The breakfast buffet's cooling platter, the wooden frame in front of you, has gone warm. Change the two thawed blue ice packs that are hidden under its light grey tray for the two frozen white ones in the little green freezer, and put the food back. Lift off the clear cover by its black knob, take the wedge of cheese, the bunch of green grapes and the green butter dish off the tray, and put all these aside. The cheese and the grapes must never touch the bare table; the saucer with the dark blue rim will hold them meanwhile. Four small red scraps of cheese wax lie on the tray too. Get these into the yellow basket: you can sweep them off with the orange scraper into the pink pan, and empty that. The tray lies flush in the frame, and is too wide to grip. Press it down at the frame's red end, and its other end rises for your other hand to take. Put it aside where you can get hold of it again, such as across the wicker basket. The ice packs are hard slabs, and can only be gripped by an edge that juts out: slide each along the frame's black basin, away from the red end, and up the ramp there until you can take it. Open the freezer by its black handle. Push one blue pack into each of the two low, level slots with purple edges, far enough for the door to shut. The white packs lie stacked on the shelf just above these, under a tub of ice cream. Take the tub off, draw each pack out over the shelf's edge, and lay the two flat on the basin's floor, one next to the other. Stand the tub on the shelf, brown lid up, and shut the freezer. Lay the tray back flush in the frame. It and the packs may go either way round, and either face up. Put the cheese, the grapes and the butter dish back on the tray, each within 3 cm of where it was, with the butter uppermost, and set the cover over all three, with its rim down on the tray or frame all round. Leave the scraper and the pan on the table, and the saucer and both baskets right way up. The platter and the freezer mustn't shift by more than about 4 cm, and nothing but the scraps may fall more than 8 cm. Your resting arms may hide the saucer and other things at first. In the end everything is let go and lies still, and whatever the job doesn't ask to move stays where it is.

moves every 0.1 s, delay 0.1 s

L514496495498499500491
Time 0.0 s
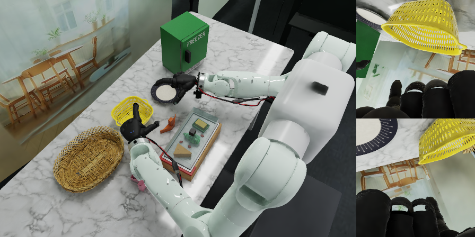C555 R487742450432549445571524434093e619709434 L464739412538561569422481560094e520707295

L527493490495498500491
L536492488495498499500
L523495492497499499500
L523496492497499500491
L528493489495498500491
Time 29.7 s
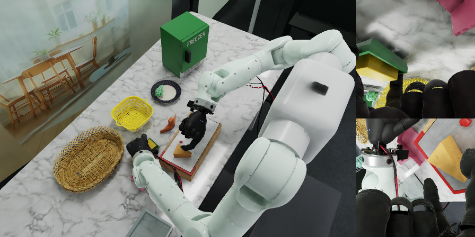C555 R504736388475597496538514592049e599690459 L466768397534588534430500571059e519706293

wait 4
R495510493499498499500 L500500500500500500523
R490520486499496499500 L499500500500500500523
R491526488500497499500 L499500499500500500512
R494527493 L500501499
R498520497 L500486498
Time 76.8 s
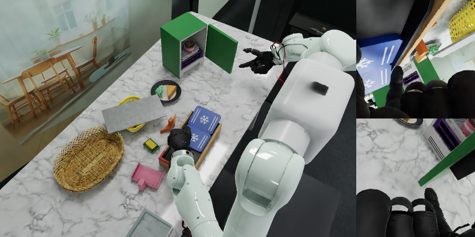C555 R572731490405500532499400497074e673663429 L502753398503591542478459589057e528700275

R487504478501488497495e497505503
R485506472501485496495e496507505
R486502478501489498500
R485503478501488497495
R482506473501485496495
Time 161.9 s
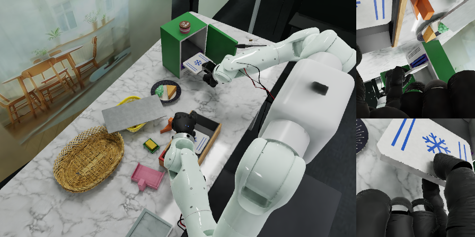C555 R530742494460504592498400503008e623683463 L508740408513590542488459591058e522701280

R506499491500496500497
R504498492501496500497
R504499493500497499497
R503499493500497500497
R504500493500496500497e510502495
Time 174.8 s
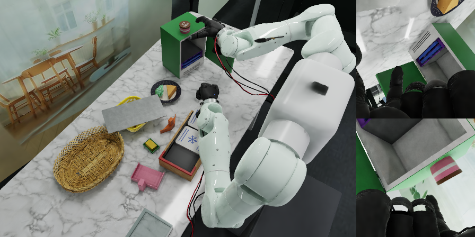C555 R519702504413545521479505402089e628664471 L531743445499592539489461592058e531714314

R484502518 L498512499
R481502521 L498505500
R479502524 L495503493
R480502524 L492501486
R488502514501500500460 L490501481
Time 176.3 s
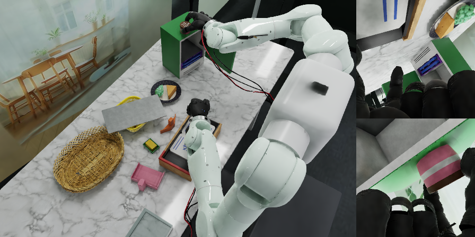C555 R508702515413545521479506402048e619664473 L521750431502592539490461592058e527711301

R523497474 L496509489
R520501477 L497509490
R520501477e516490499 L499507493
R523500474e517489498 L500506496
R519500477 L500506496
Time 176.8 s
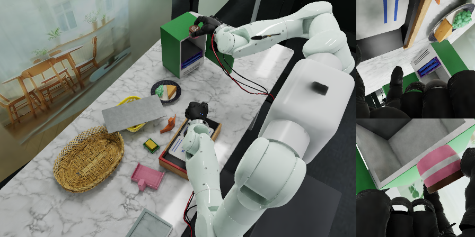C555 R518700505413545522479506402048e626661472 L520751428502592540490461592058e526710299

R509501488 L498506493
R503502496 L496506489
R502501499 L495505487
R502501499 L495505487
L497505490
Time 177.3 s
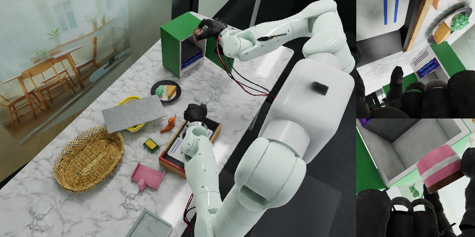C555 R522700500413545521479506402048e630660472 L518752426502592540490461591058e526710297

L499505494
L501491498
L503476500
L503477502
L495482490502500498500
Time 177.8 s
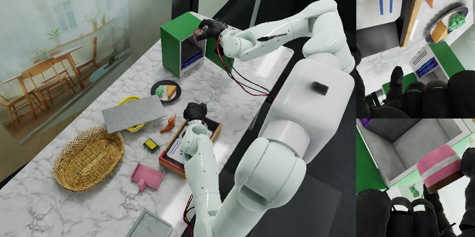C555 R522700500413545521479506402048e630660472 L518747425502592538490462592058e525709295

L487484479502501497500
L486486478501501497500
L488492480501500497500
L490496482
L491498483500501498500
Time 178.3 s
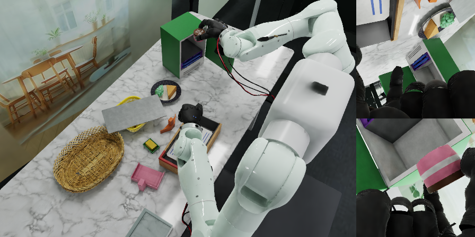C555 R522700500413545521479506402048e630659472 L513740417507591541489460591058e523705287

L494498487
L494499489501500499500
L497499491
L497499492500500498500
L497498493
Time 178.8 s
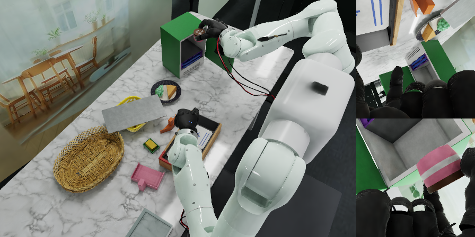C555 R522700500413545521479506402048e630659472 L510739411509591541489460591058e522702282

L497499493501501499500
L497499493
L498501494
L500501497
hold
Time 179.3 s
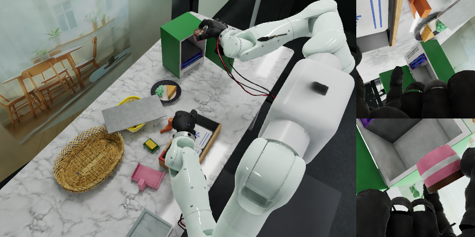C555 R522700500413545521479506402048e630660472 L508739409510590542489459591058e521700280

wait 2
R500515501 L497498489499500498500
R500530501499501500490 L492497479498501497500
R501541500498502499490 L488497474
R501539500 L488497474498501498500
R501540500499501498490 L489497474498501497500
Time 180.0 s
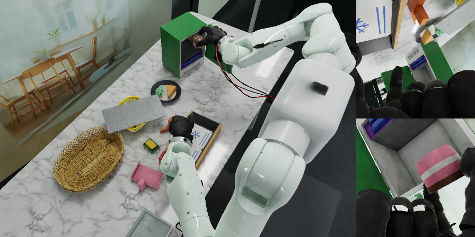C555 R522711500413544522478505403048e627664471 L505738401514591540488461591058e519696275

R501540500499502498490 L488497475498500498500
R500539500 L489498474498500499500
R500539501499502499490 L490497474498501498500
R501539502e493525490 L490497474497501498500
R493530512499503499490e489525490 L487497472497501498500
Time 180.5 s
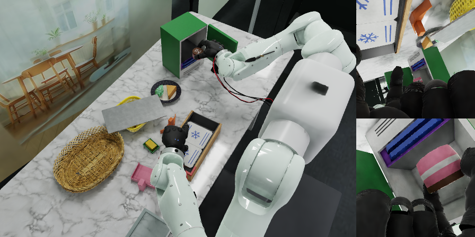C555 R522730501414546524476505403048e622672470 L500736388519591537488465593058e517686266

R487523523498506499490 L487497470498501498500
R485510522500505500490 L488499475498500499500
R483503524500505500490 L490499475497500498500
R480501529500505500490 L489497472497501497500
R481498526501505501490 L489499475497501498500
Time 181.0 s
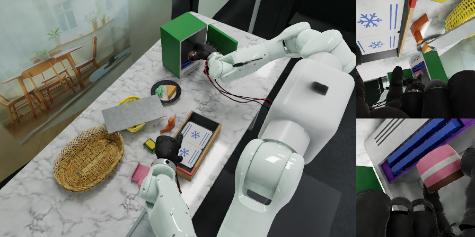C555 R516739510417548529469504405048e614680467 L494734375523591534488468594058e514675260

R485499521501504501490e483510494 L488499474497500499500
R486501518500503501490e485510494 L489498474498501498500
R490503516499504500490 L489499475497501498500
R494502510 L494501485
R496500504 L495500488
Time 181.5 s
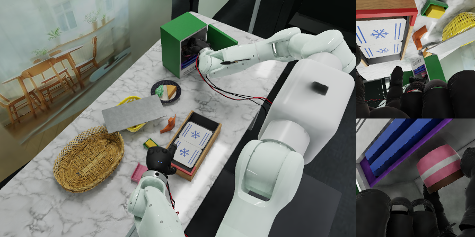C555 R510739520419547534463504407048e606684465 L489732364526592531488472595058e511663256

R498501501 L495499488
R498501500 L494500488499500499500
L496500490
R499501500 L496500491
R499501500 L496500492498500499500
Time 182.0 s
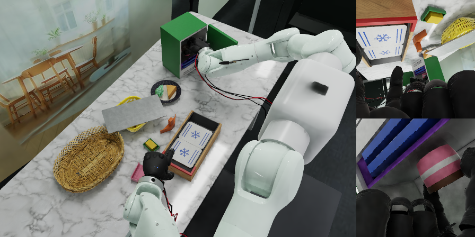C555 R509740521419547535463504407048e605684464 L487732359528591530488472595058e510657256

R499502499 L497500492
R498502499 L497499493
R498502499 L497500494
L498501496
L499500498
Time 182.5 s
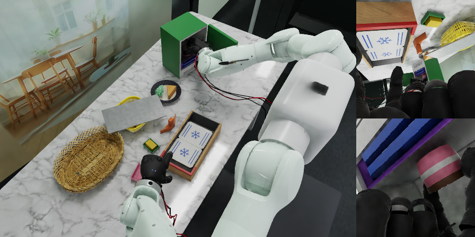C555 R509740521419547535463504407048e604684464 L486731356528592528488474596058e508653256

hold
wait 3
R500501500
R500502501
R500502501500500500540
R500501500500500500540
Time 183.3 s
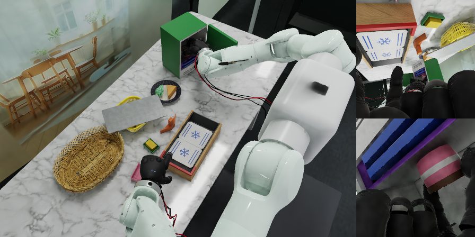C555 R509741521419547535463504407054e604684464 L486731355528592528488474596058e508653256

R500500500500500500531
R500500500500500500513
R500500500500500500505
hold
hold
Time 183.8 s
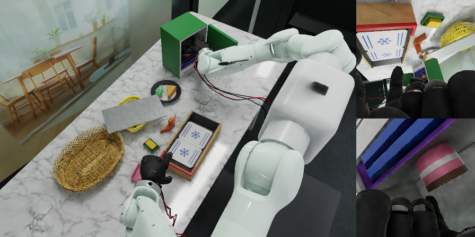C555 R509741521419547535463504407091e605684464 L486731355528592528488474596058e508653256

hold
R510497490
R520493481
R522495473499497500500
R519498469499495500500
R518500467499495500500
R512501478500497500500e518504495
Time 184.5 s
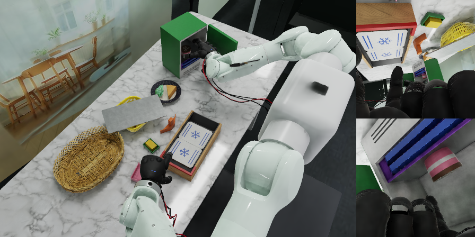C555 R517738510417546532466504406091e614683465 L486731355528592528488474596058e508653256

R514504479497498500495e519504494
R519505474493498501495
R520504472494498501500
R522505473491499503486
R524508473486500504486
